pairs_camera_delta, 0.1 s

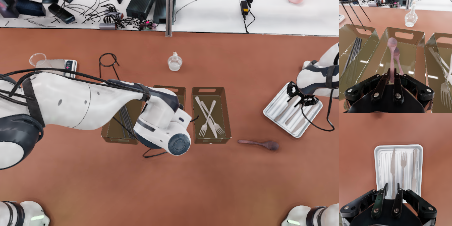R 568 -50 1033, -2 45 89, 71 64 -30, 33. L -17 40 1008, -14 -16 98, 98 -15 11, 15. Camera 961, 2 -45 -89

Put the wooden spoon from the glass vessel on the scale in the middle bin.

R: position x=+0 y=+0 z=+0 rotation rx=+0.0 ry=+0.1 rz=+0.1 grip=-1 | L: position x=+2 y=+3 z=+1 rotation rx=-0.3 ry=+0.6 rz=+0.1 grip=-14
